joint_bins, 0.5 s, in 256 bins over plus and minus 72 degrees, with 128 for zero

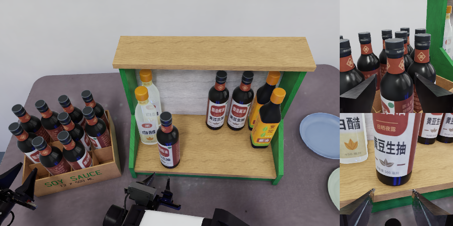R joints 70 136 101 -47 76 82, 312 75 93, 92 -30 -26, -30 -95 1, 45. L joints 58 75 23 60 77 -5, 281 430 221, 94 -33 0, -33 -94 -3, 46. Camera -21 3 871, 60 5 -80, 2 -100 -5

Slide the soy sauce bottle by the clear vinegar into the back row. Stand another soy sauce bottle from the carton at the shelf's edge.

128 128 128 128 128 128 134 128 128 128 129 128 128 137
